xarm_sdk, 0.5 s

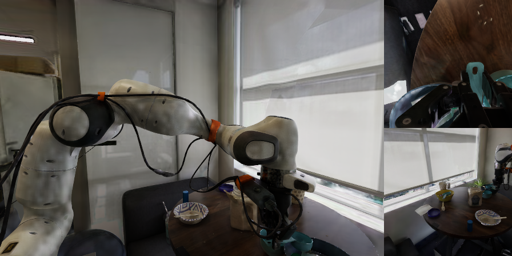R 573 -226 98, -2 1 -100, 25 97 1, 21. Camera 154 -572 460, 44 89 -8, 90 -44 -1
arm.set_servo_cartesian([573.3, -226.2, 97.7, 179.6, -1.4, 165.5])
arm.set_gripper_position(206)

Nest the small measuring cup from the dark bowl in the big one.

arm.set_servo_cartesian([569.4, -186.7, 159.3, 180.6, -16.9, 175.8])
arm.set_gripper_position(0)
